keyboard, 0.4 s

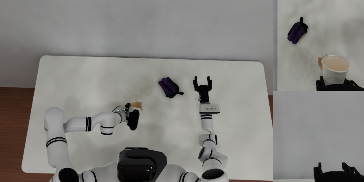R 360 1178 447, -1 -1 100, 100 5 1, 62. L -44 1247 284, 17 88 44, -20 47 -86, 56. Camera 1325, 0 95 30, 100 0 0

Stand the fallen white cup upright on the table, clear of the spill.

L> a27 f7 s8 q10 l13 x2
